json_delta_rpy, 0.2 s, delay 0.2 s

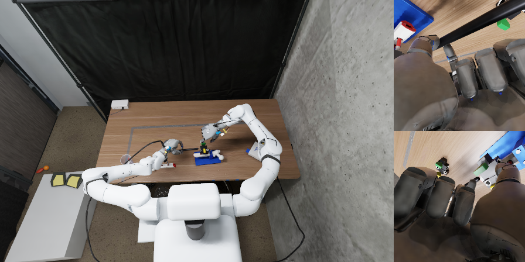R 503 -90 192, 26 6 -96, 0 -100 -6, 40, tips -65 -137 233, -61 -187 234, -30 -144 134, -9 -147 131, 10 -154 123. L 477 82 124, 3 -39 -92, 100 6 0, 10, tips -56 158 220, -56 177 222, -30 153 127, -9 155 123, 10 161 115. Camera -190 -2 1392, 54 -2 -84, -5 -100 -1

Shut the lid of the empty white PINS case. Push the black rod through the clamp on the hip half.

{"right": {"position": {"x": 1.3, "y": 5.3, "z": -1.8}, "rotation": {"roll": -0.6, "pitch": 0.0, "yaw": 1.2}, "grip": 0.45}, "left": {"position": {"x": 0.2, "y": -0.3, "z": 0.4}, "grip": 0.00}}
